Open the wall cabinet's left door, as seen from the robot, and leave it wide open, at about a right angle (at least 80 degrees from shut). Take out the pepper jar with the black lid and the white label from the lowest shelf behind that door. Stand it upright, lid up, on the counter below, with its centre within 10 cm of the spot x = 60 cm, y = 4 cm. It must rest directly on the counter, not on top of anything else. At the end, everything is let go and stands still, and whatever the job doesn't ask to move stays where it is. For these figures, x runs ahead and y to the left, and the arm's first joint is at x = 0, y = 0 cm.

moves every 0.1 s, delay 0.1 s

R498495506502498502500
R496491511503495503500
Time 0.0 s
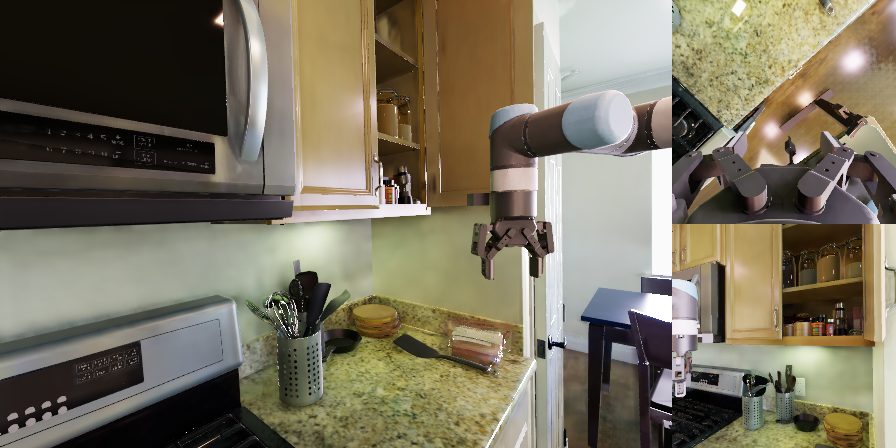C502 R577536393499600501600501509085

R490477527508488508500
R484465541512482512500
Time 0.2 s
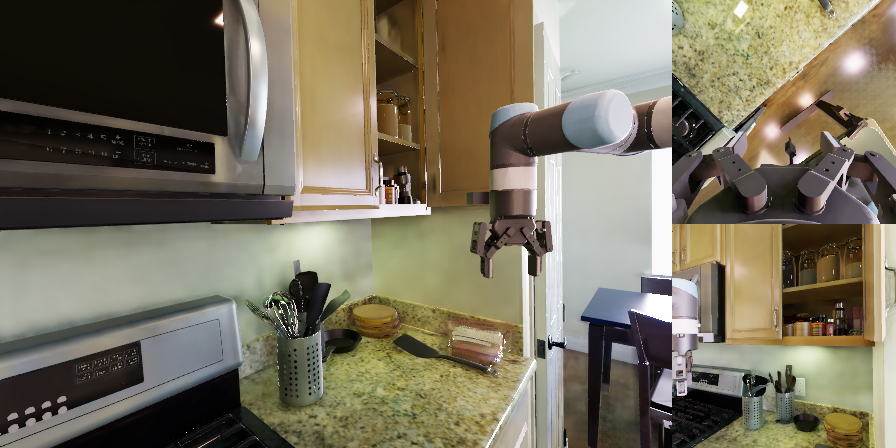C502 R577535394498600502599502511085

R478450559517475517500
R473439572521469521500
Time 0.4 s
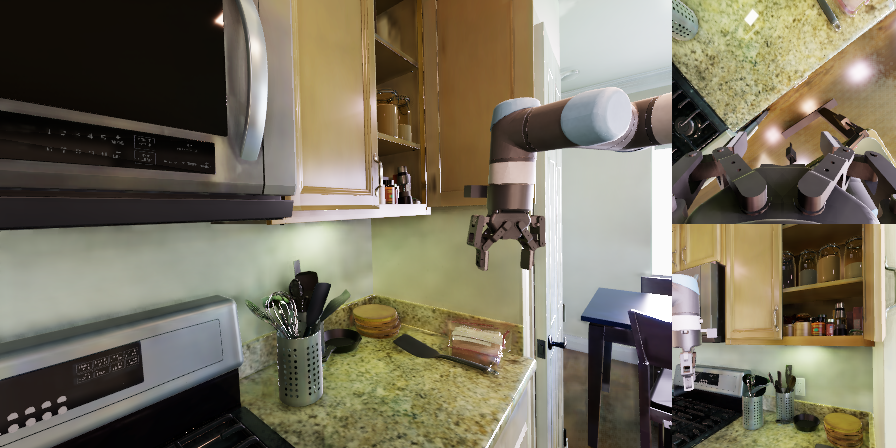C502 R575531399493600506598506518085

R470431581524466524500
R468427586526463525500
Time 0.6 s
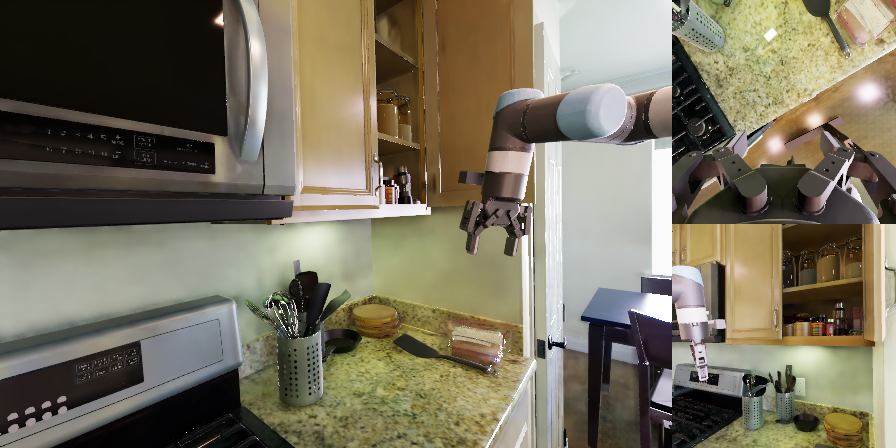C502 R572524407483598513595512530085

R468424588527462526500
R468423589527462526500
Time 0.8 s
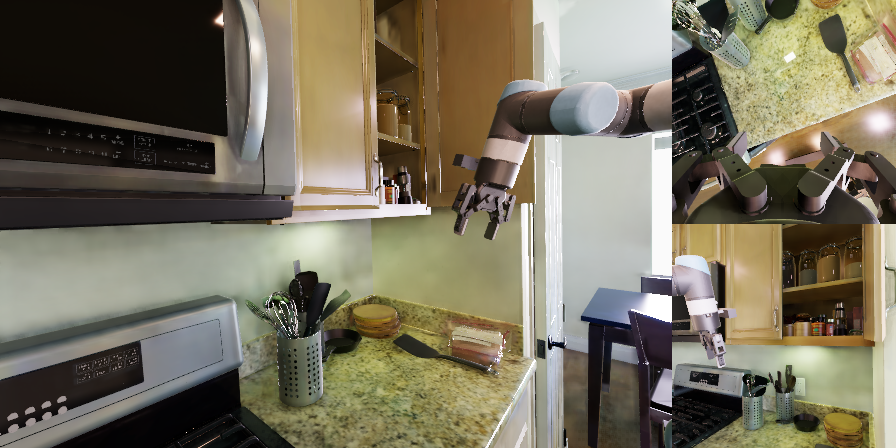C502 R568516417470594519587518546085

R468422589528462527500
R468422589528462527500
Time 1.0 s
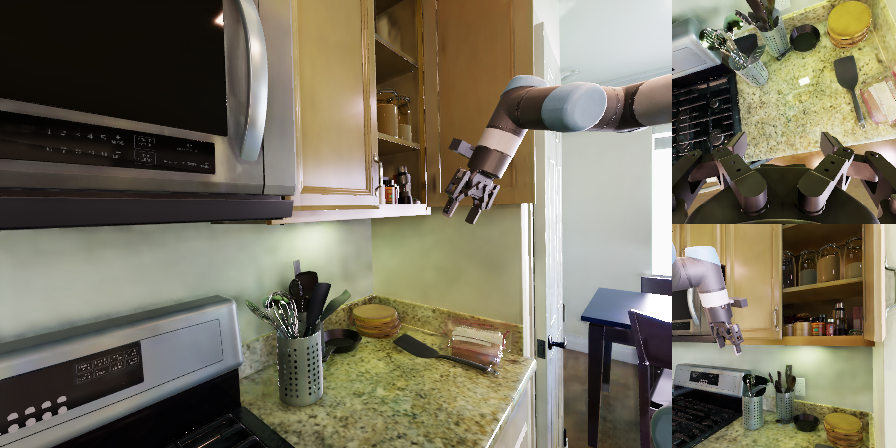C502 R564506427457587523576521561085

R468422588528462527500
R468422588528462527500
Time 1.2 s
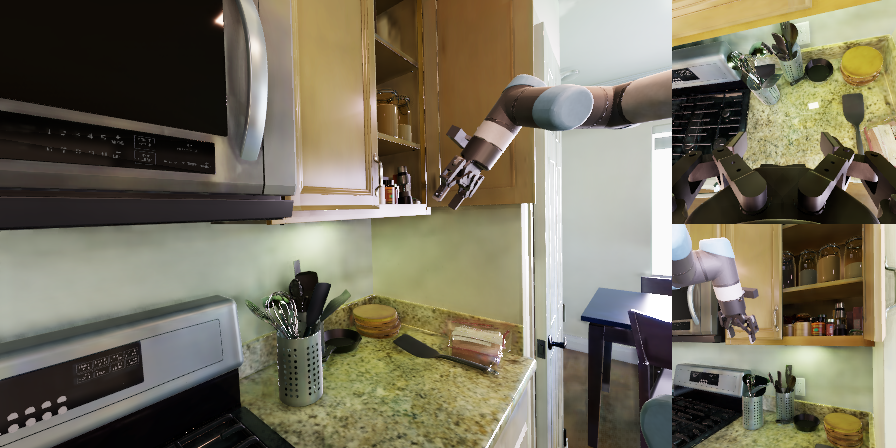C502 R560497438443579525563522575085

R469424586527463526500
R471427583525464525500
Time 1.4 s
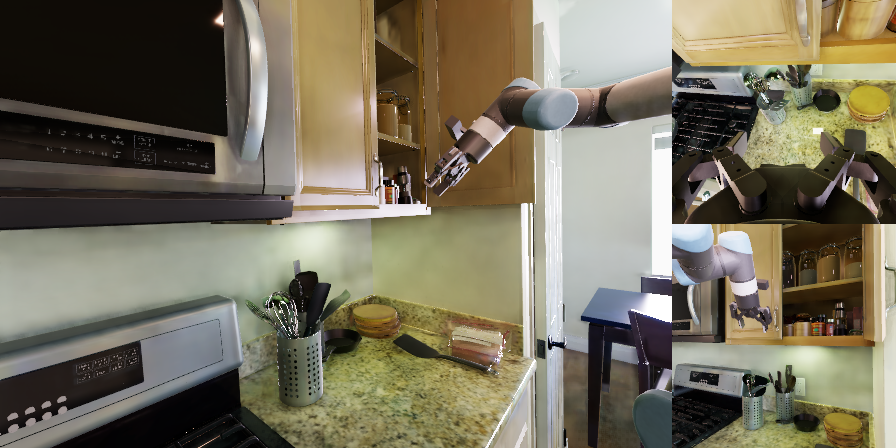C502 R555487449431569523547518586085

R475436573522469522500
R478444564519473520500
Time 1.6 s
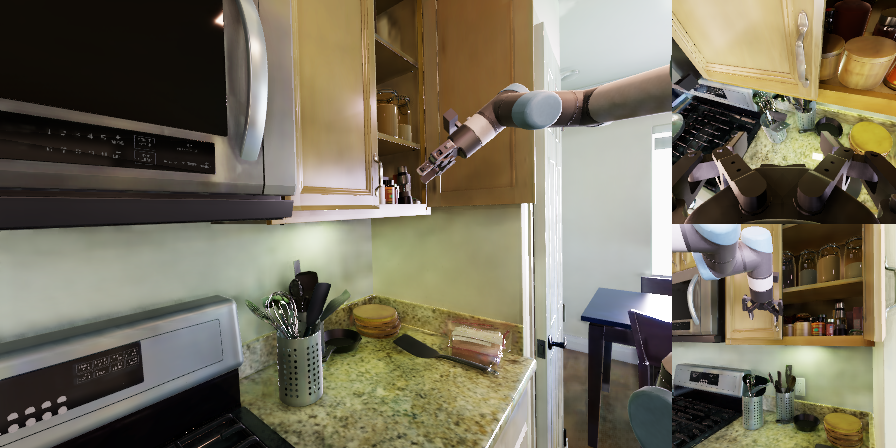C502 R552478458421559518531513594085

R484458549515479516500
R488469537511485512500
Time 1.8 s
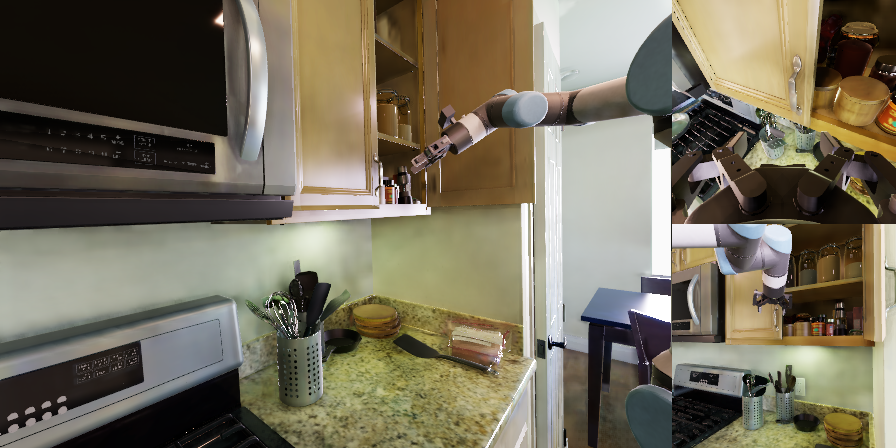C502 R549471466415550513519507598085

R493482524507490508500
R496490515504495504500
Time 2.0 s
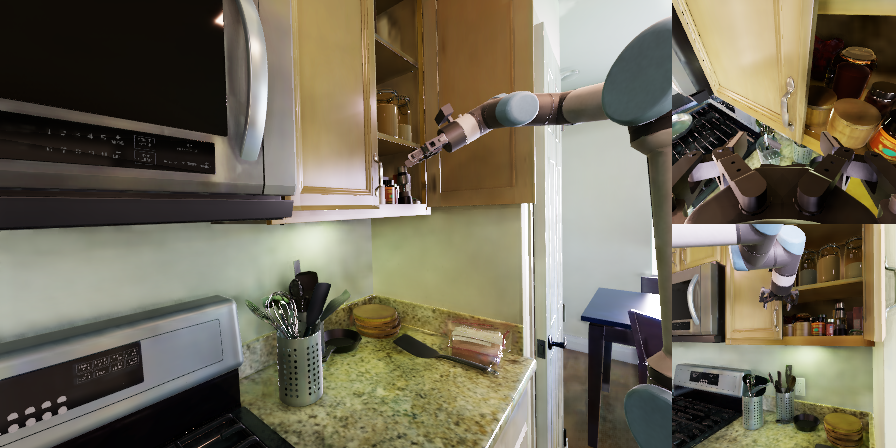C502 R547467471411545509511502599085

R498496509501497502500
R500499505
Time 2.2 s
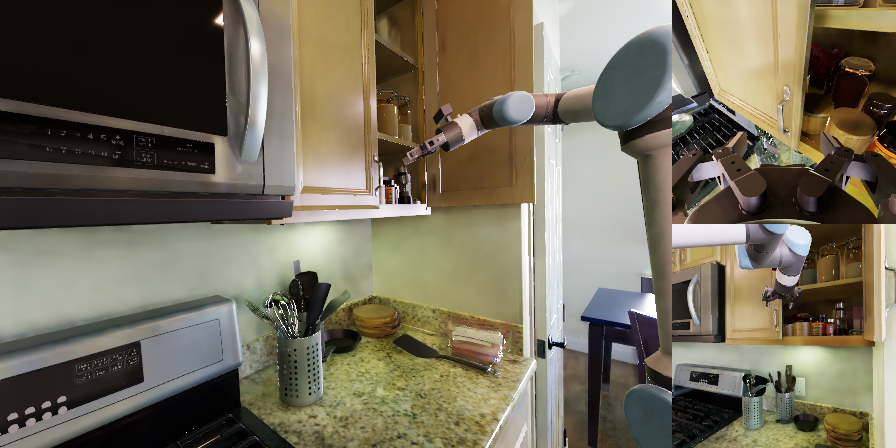C502 R546465473410543508509500600085

R500501503
R500501502
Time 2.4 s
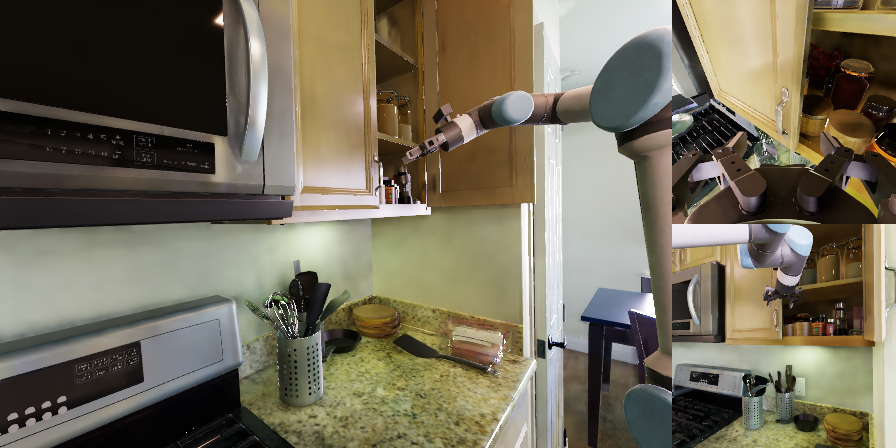C502 R546465474410542507508500600085

hold
hold
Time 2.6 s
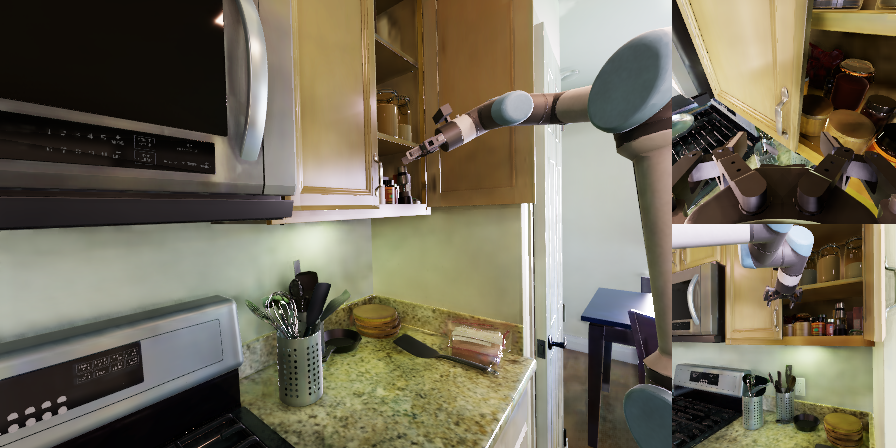C502 R546465474410542507508500600085

hold
hold
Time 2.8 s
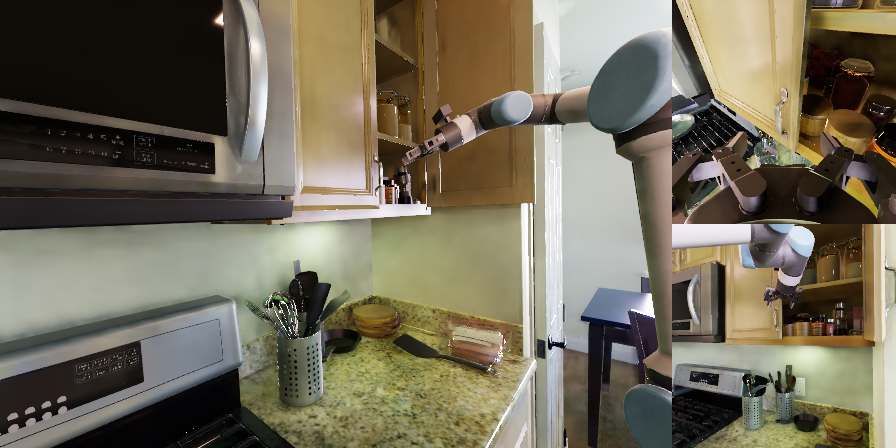C502 R546465474410542507507500600085

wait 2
R492500501501499500500
R484500502501497500500
R464500505501494500500
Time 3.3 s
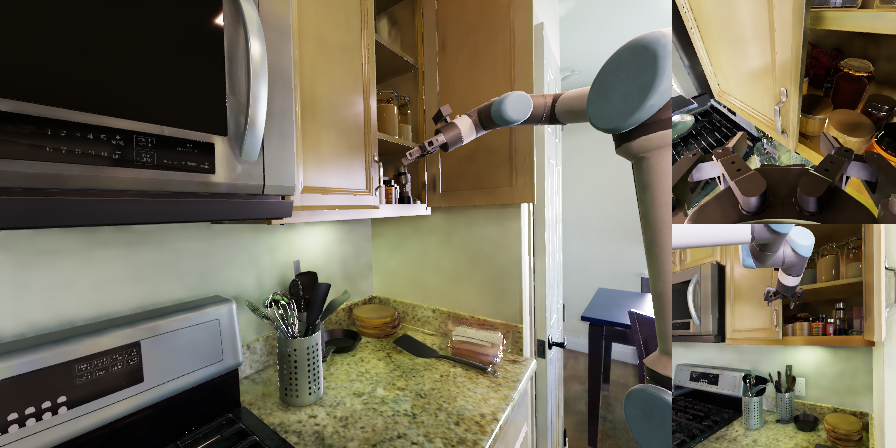C502 R546465475410542507507500600085

R447499507500491500500
R435499505500491500500
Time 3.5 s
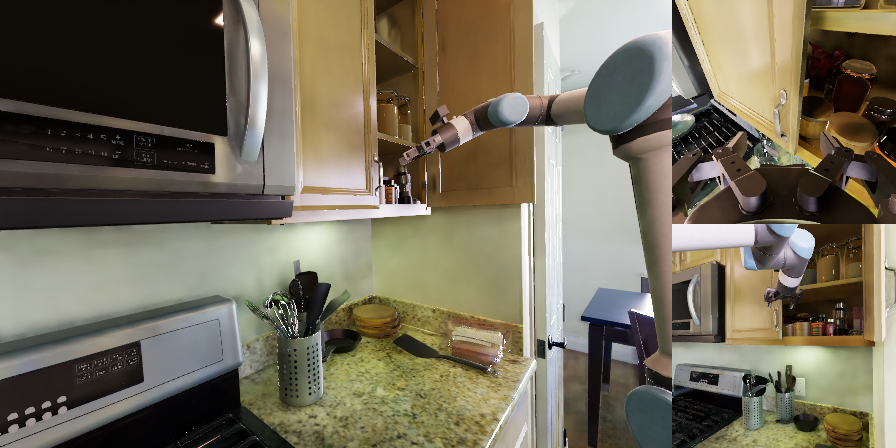C502 R543465475409542505506500600085

R430499502500491500500
R439499499500493500500
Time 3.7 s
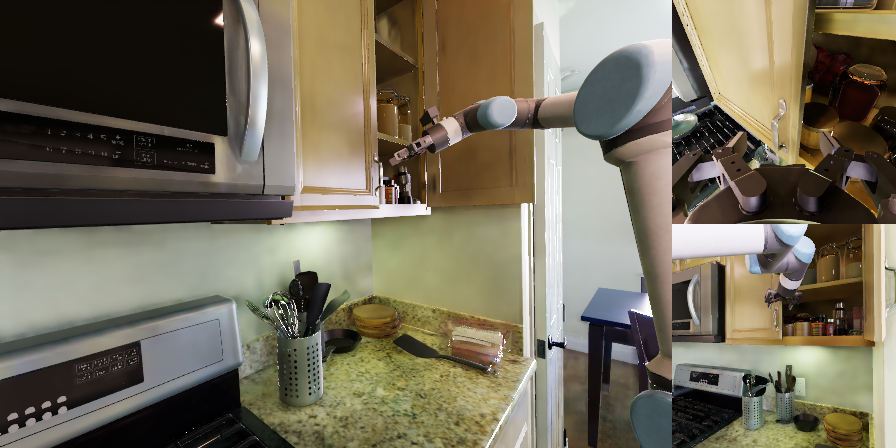C502 R536465476409542501502500600085

R450500497500495500500
R469500493
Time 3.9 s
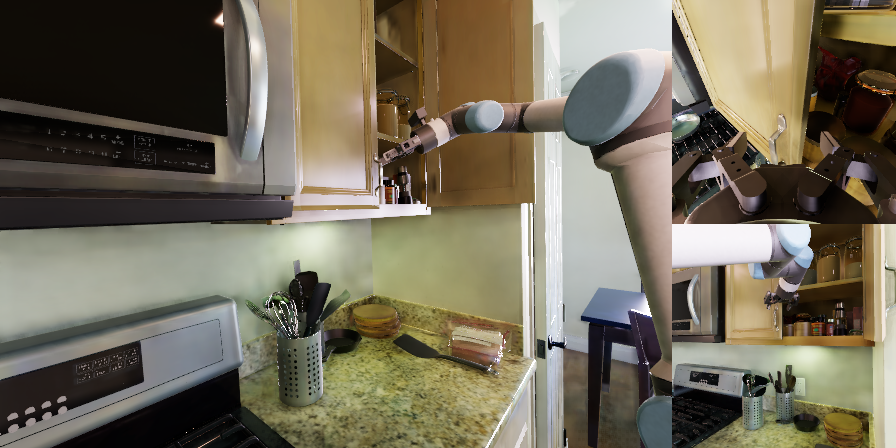C502 R528465476409542499499500600085

R485500491
R500500487500501500500
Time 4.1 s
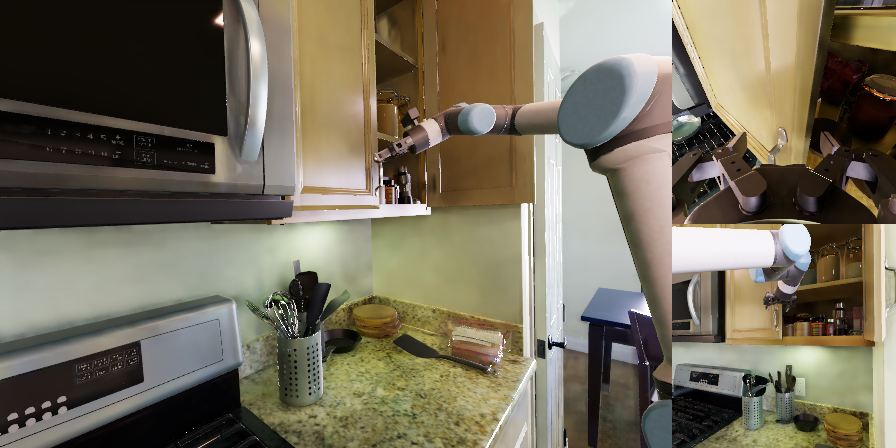C502 R524465476409542497497500600085

R509500483
R516500479501503500500
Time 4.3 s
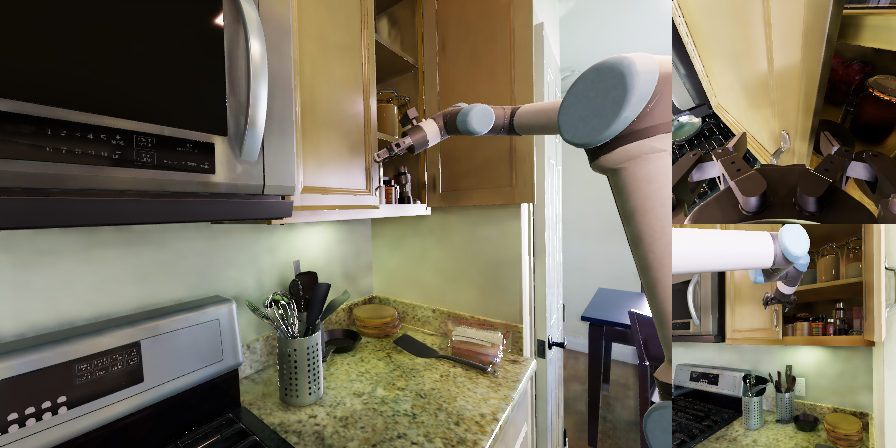C502 R523465475409542497497501600085

R520499476501503500500
R524499471501504500500
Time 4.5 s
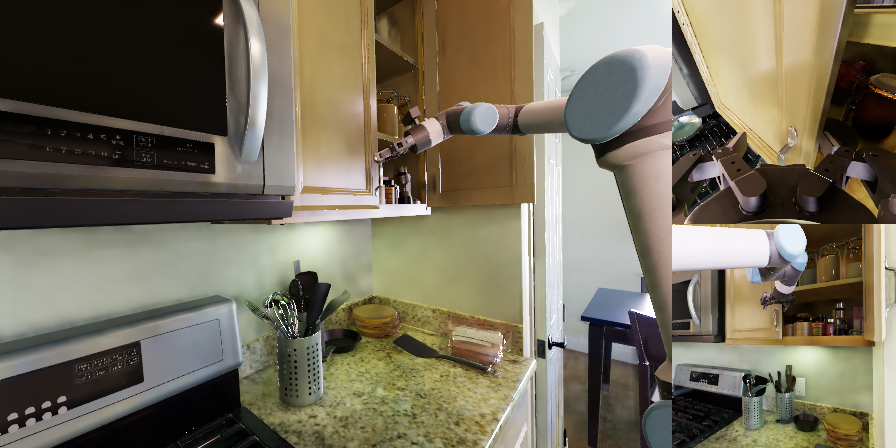C502 R525465473409542498498501600085

R528499467500505500500
R534499455500507500500
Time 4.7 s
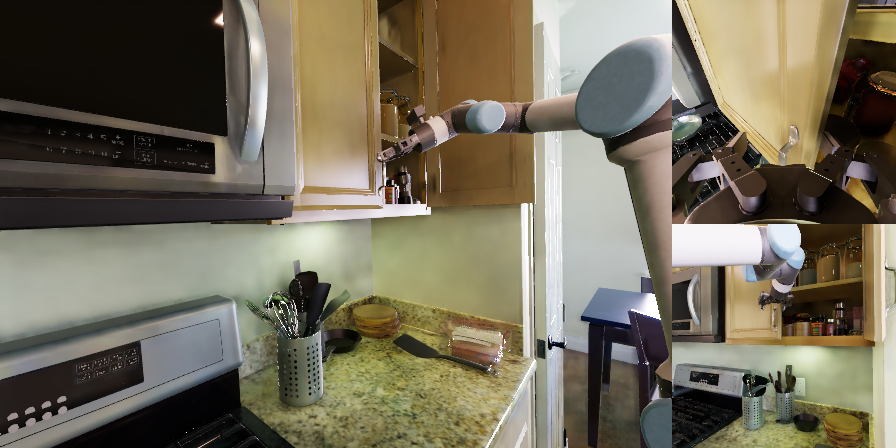C502 R528465470409542500500500600085

R539499446500509500500
R542499431500511500500
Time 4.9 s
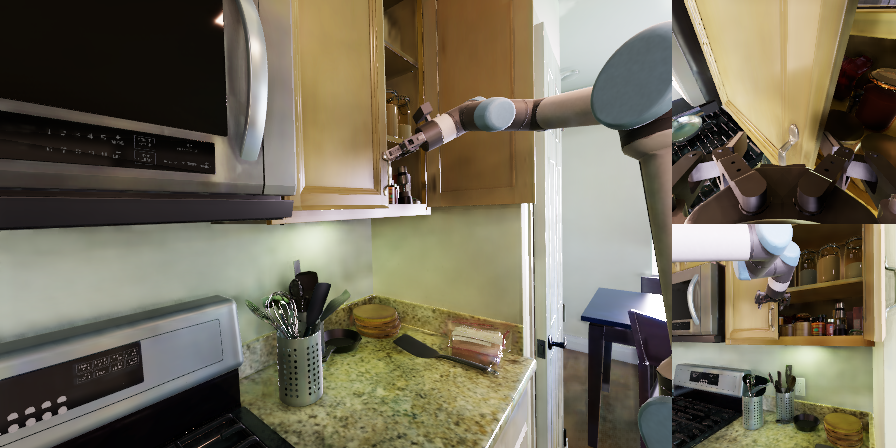C502 R531465465409542502502501600085

R545499419501513500500
R541500409501515500500
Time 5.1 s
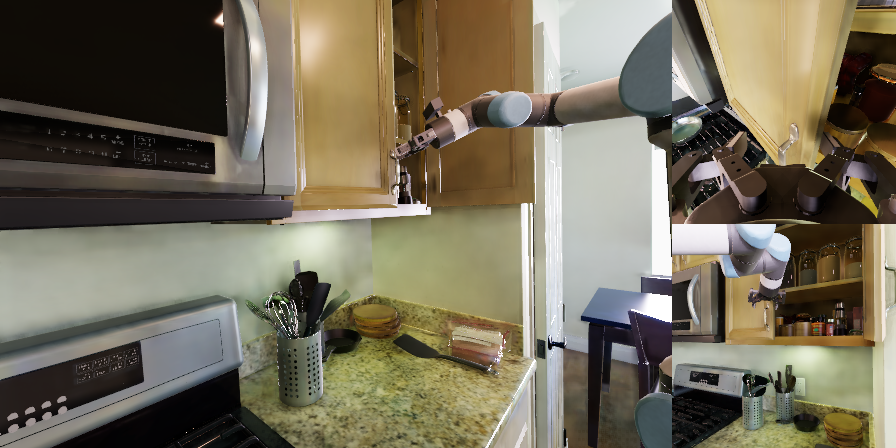C502 R537465458409542506507501600085

R537500401501516500500
R528500397501517500500
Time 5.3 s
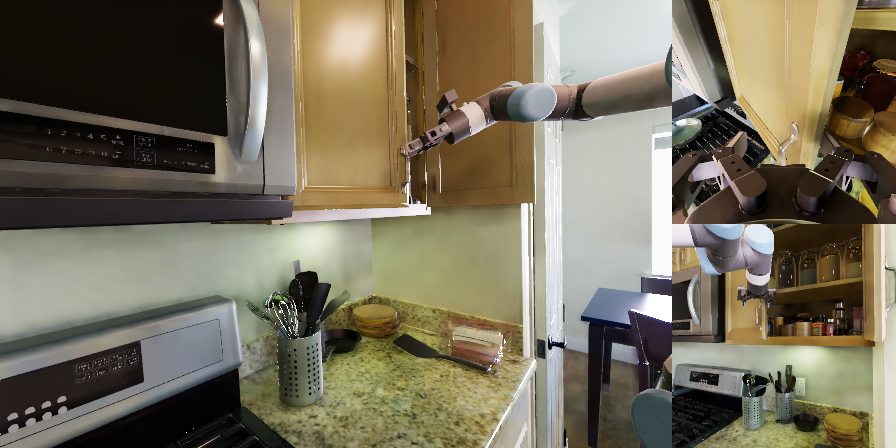C502 R542464448410542511513501599085

R521501394500518500500
R511501392500519500500
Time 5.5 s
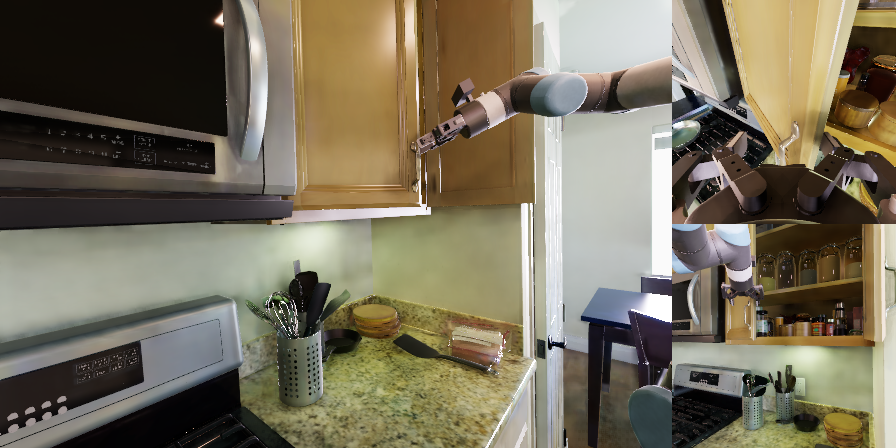C502 R546464436411542518520500598085

R504502391500520500500
R495502392500521500500
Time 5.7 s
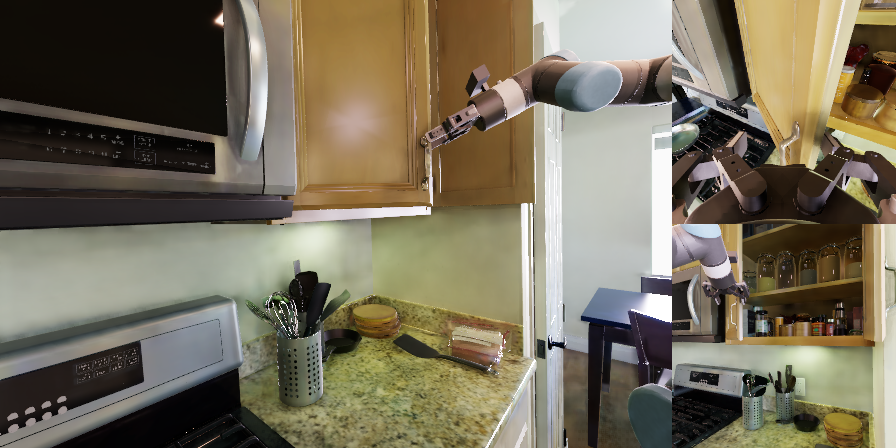C502 R548464423413542525528501596085

R488502393501521500500
R482501401501521500500
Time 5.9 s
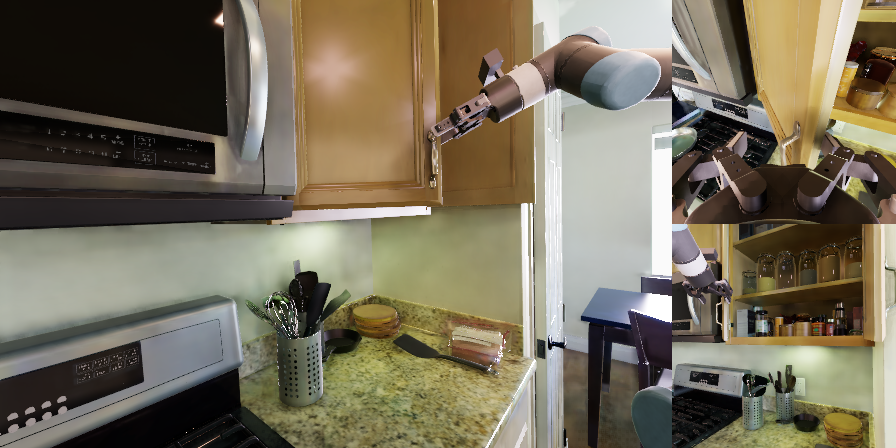C502 R547464410416543532536500593085

R479500408501520501500
R477498419501519502500
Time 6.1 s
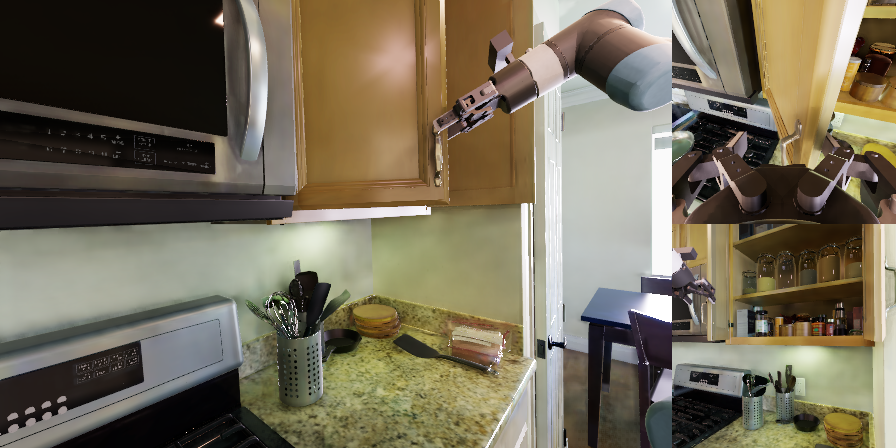C502 R545465398419544539544500590085

R475497428501517502500
R473497435501516502500
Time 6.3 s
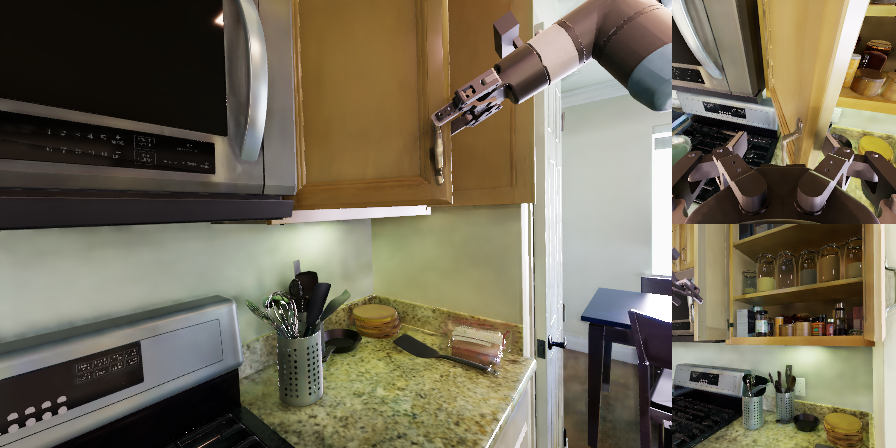C502 R542465388423544546551499586085

R471497440501516502500
R467498442500516502500
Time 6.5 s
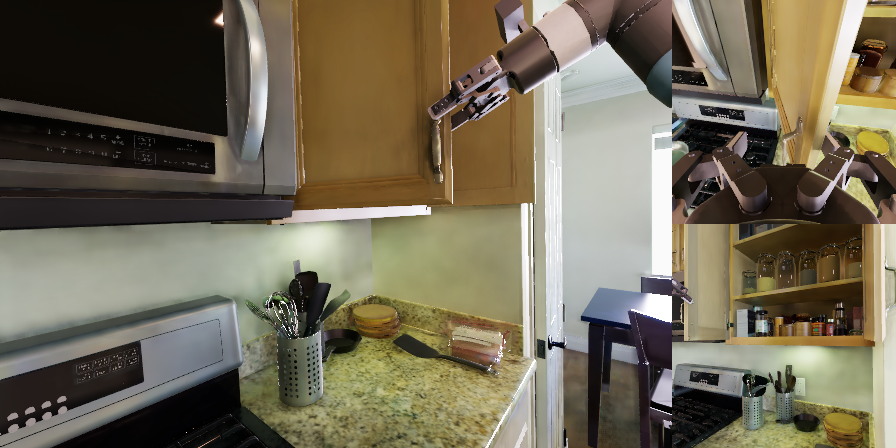C502 R539465381426544551557499582085

R464497443500517502500
R465497447501516502500
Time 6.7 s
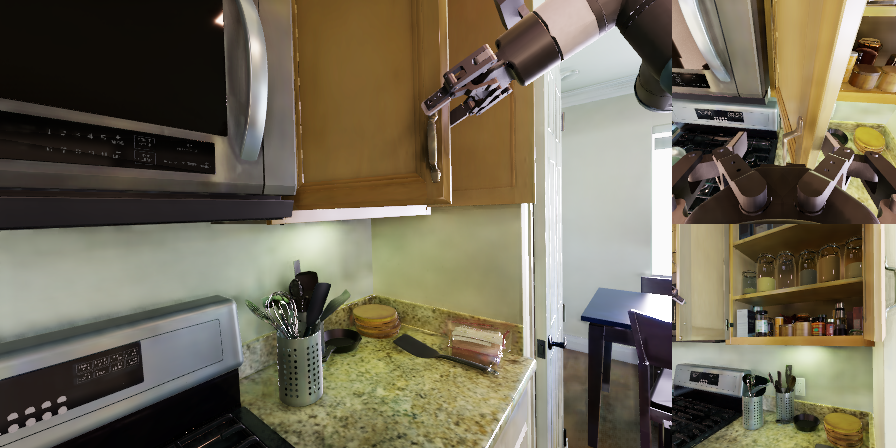C502 R535465374430543556562500578085

R467497451501514501500
R481497450501512501500
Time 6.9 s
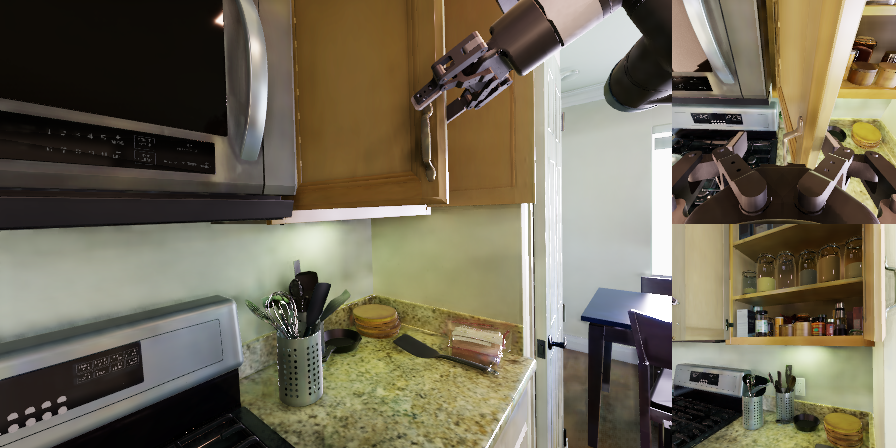C502 R530465368434543561568500574085

R494498448501510501500
R505498454501507501500
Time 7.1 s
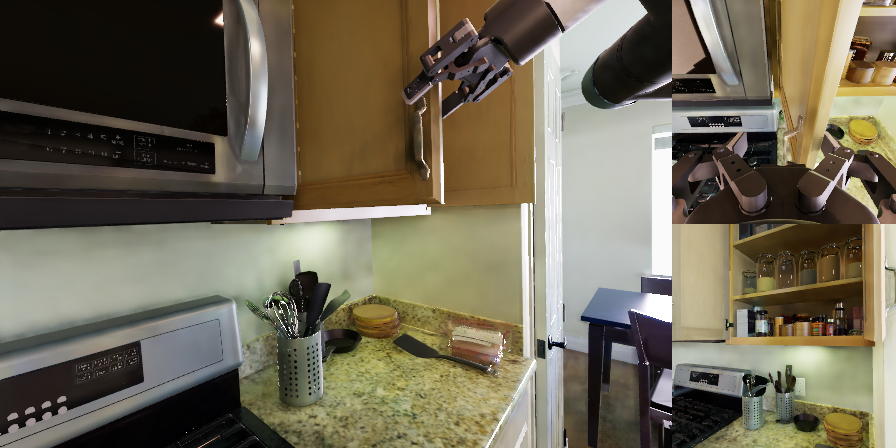C502 R527465362437543565572500570085

R511498462501505500500
R511498474
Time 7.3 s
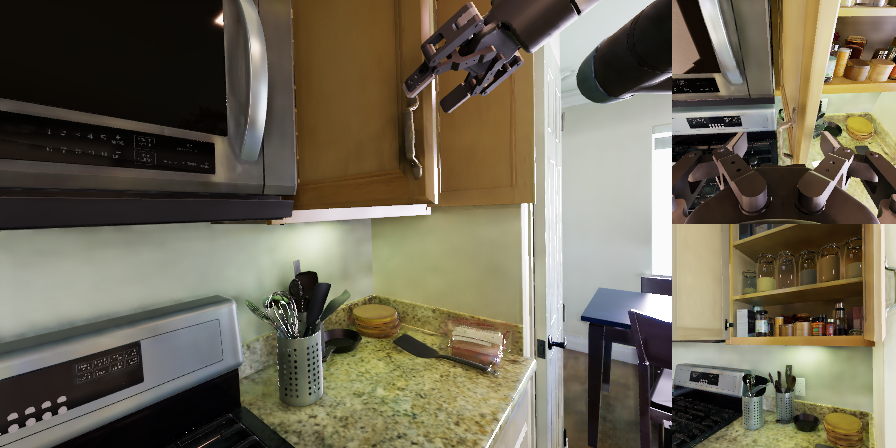C502 R527465357439543567574500567085

R508499484
R505499491
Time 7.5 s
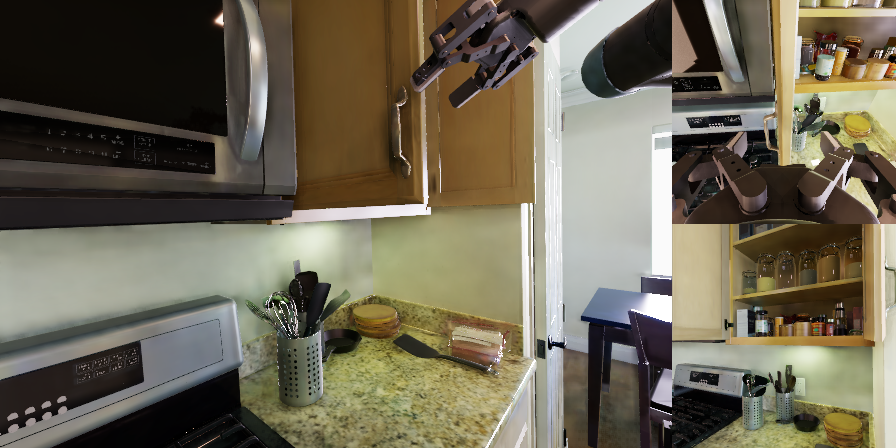C502 R529465353440542568575500566085

R503499495
R502499497
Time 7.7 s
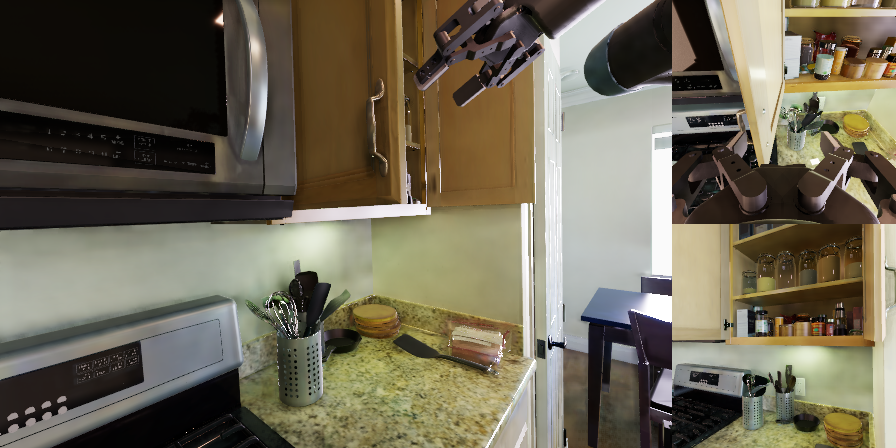C502 R529465352441542569575499566085

R501498498
R501498499
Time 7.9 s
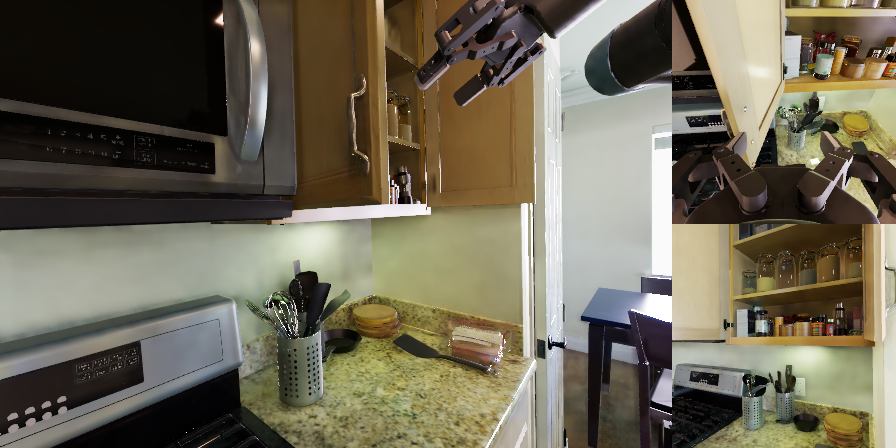C502 R529465352441542569576499566085

hold
hold
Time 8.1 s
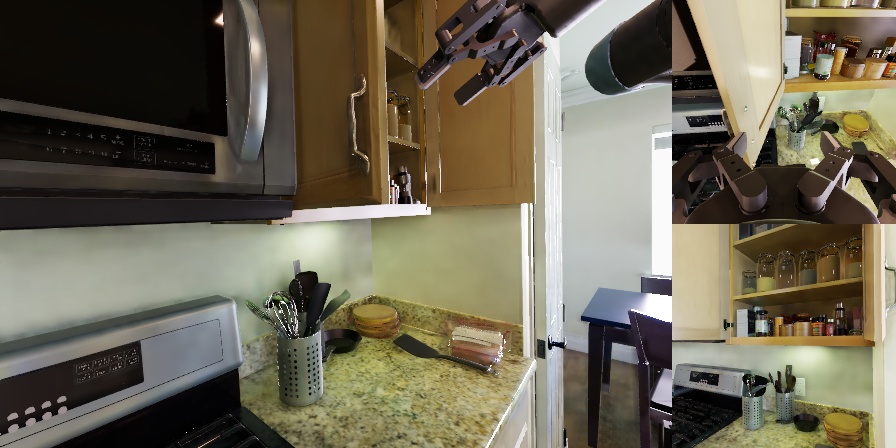C502 R530465351441542569575499566085

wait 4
R498501508
R496502515
R491503536
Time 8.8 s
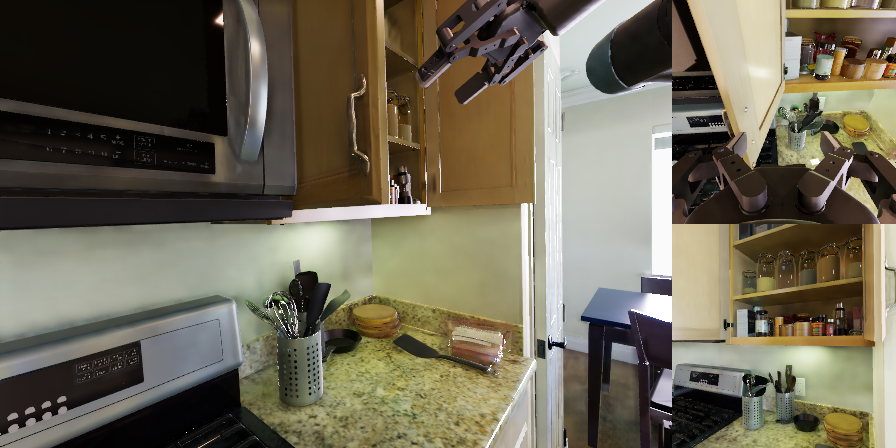C502 R530464352441542568575499566085

R487506554500499500500
R482508575
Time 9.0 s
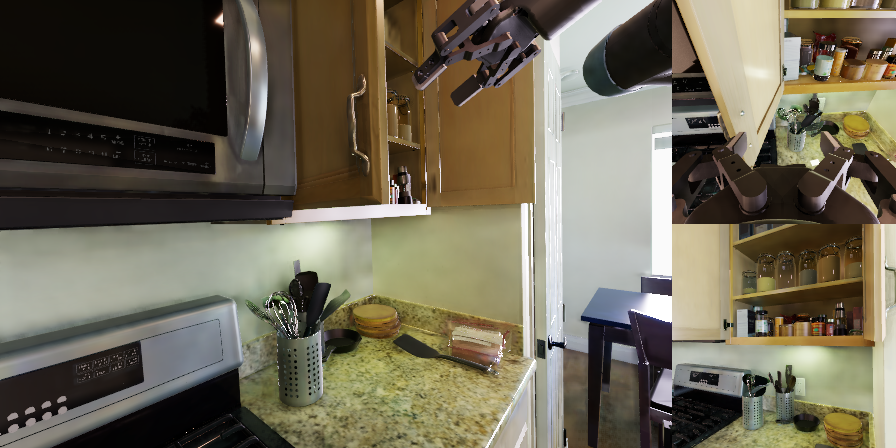C502 R529464355440542568575500566085

R478510590
R475511600500498500500
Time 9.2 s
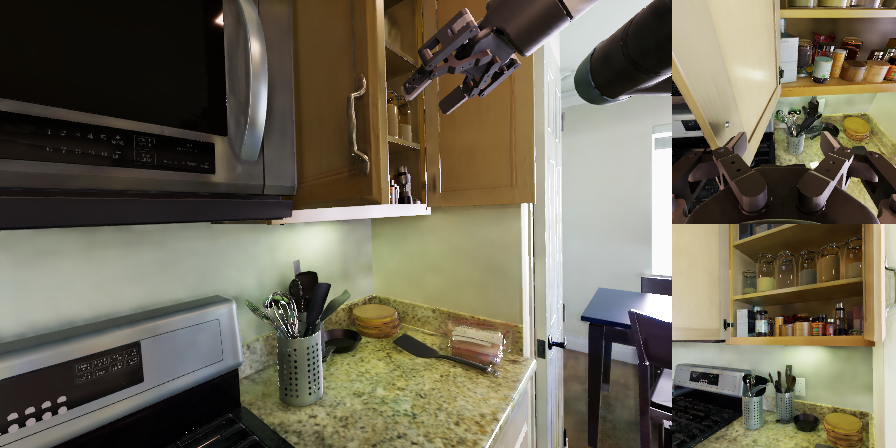C502 R527465363440542568575500566085

R473512605
R471513608
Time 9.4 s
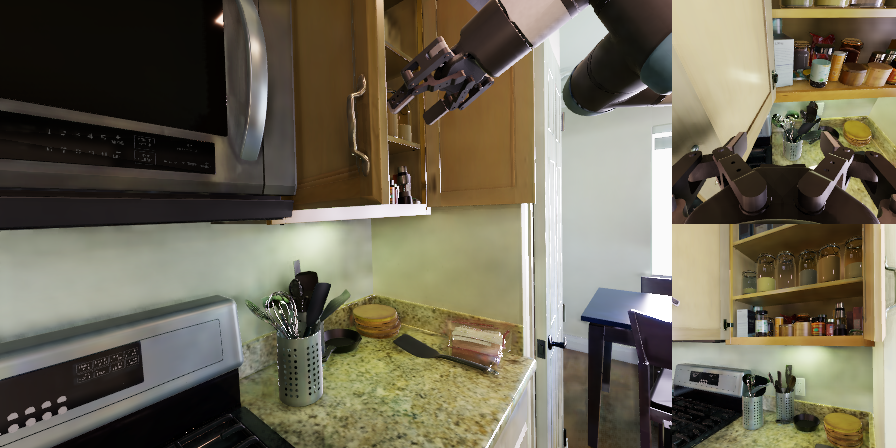C502 R524466374439542568574500567085

R470514609500498500500
R469513610500497500500
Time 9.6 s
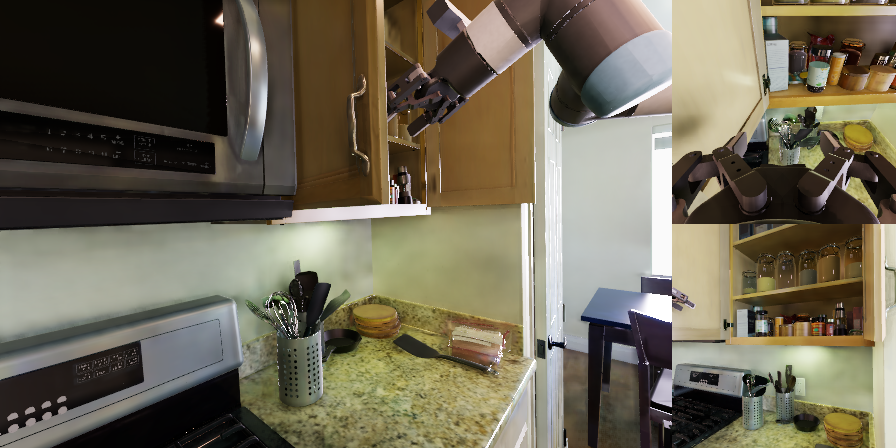C502 R520467387439542567574500567085

R468514610500497500500
R467514610500497500500
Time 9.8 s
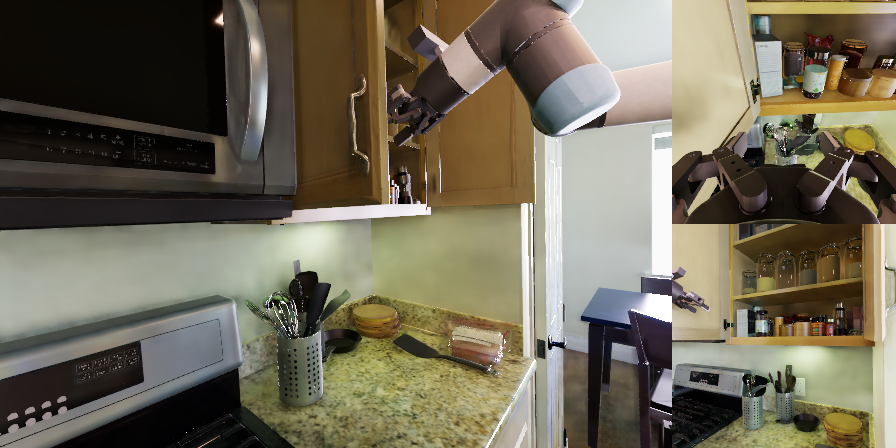C502 R516468400438542566573500568085

R467514610500497500500
R467514608500497500500
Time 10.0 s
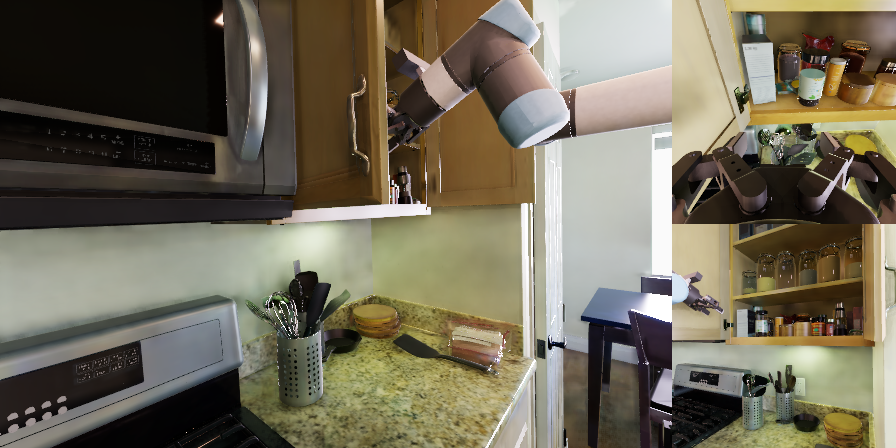C502 R512470412437542565572500569085

R467514606500497500500
R471513595
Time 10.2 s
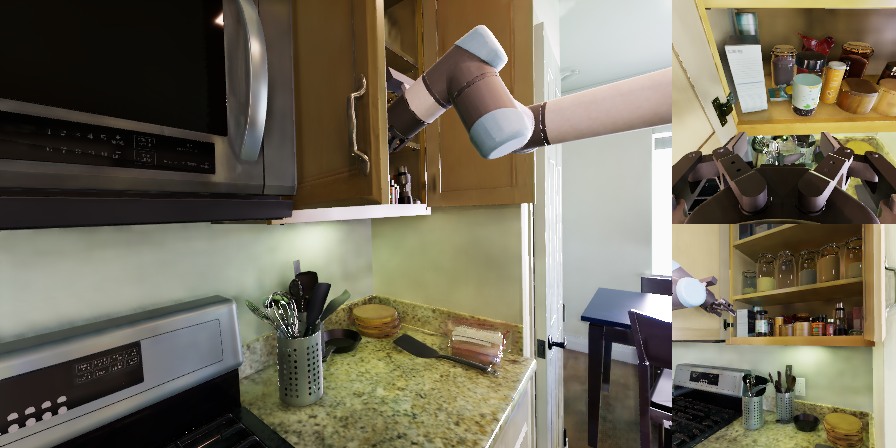C502 R508471425436542565571500570085

R474512585
R480510566500498500500
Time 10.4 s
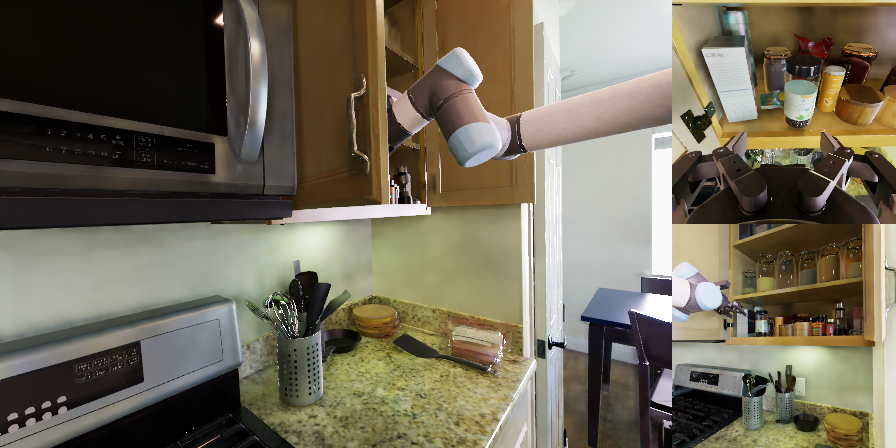C502 R505472437436542564570500571085

R485509550
R490507533
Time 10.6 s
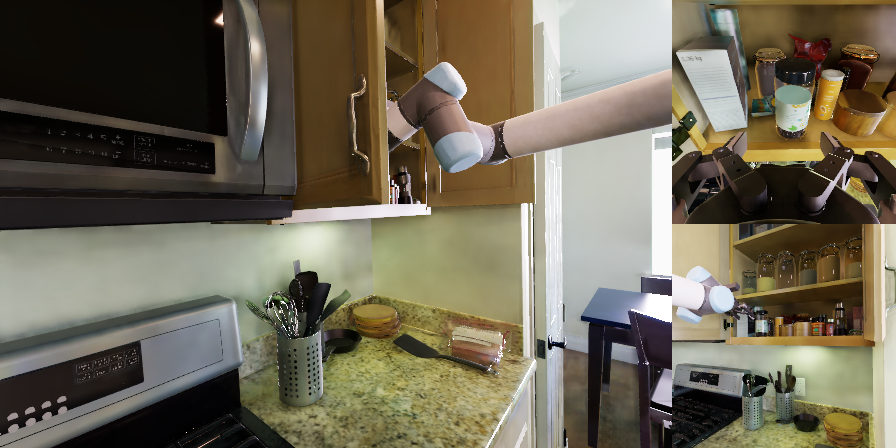C502 R502473445435542563570500572085

R494505521
R497504512
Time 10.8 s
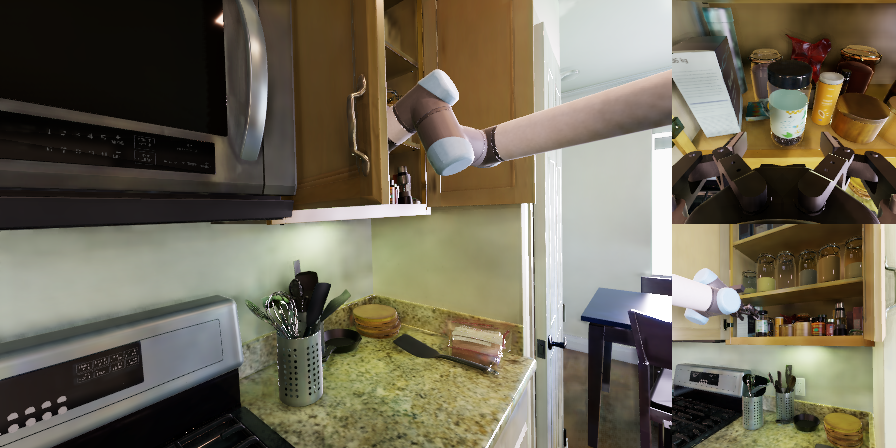C502 R501474450435542563569500572085

R499504507
R500503505
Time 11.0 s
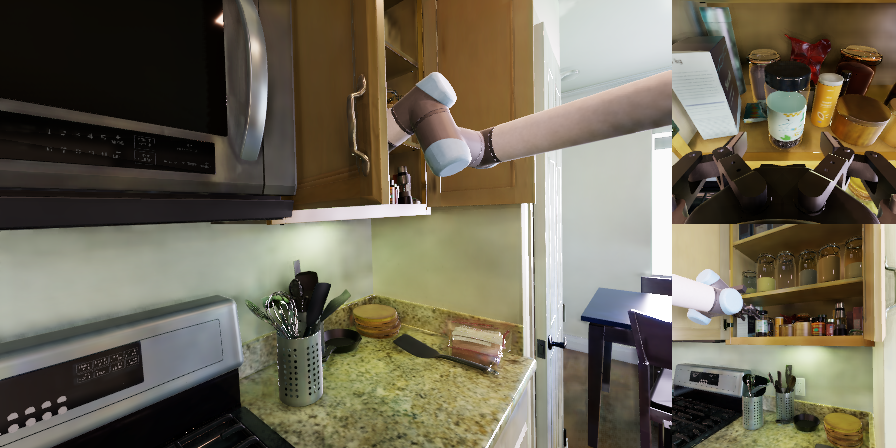C502 R500474451434542563569500572085

R500503504
R500503503
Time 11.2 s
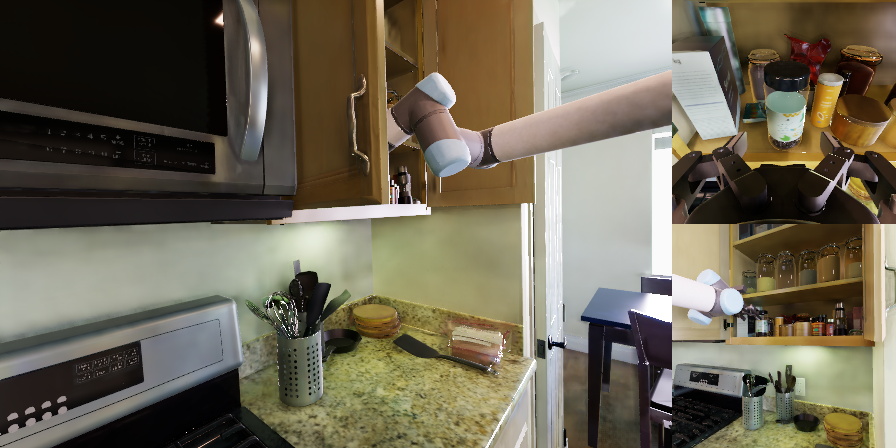C502 R500474451434542563569500572085

R500502502
hold
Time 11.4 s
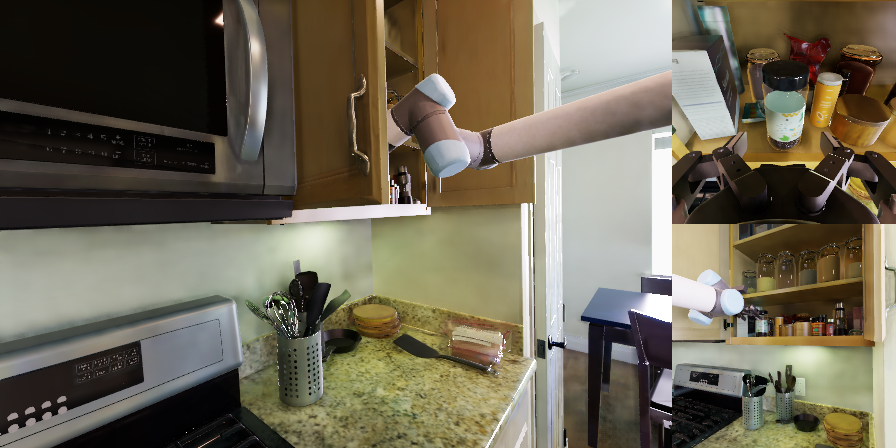C502 R500474452434542563569500572085

hold
hold
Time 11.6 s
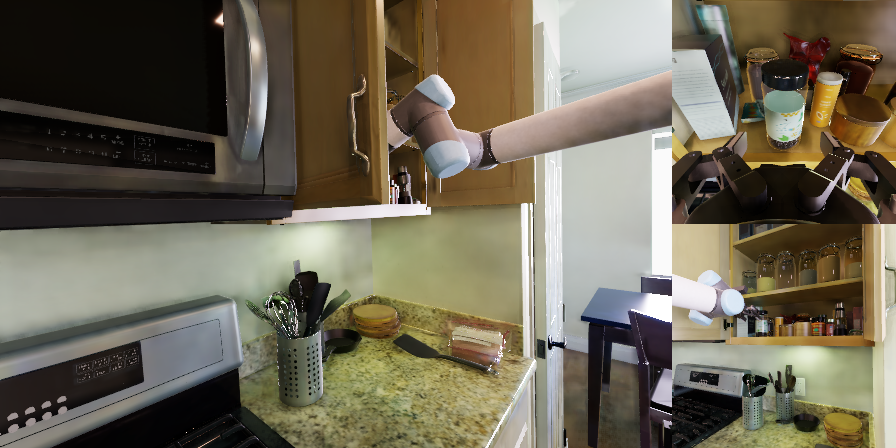C502 R500475452435542563569500572085

hold
R494501505
R489501510
R477503521
R468504530
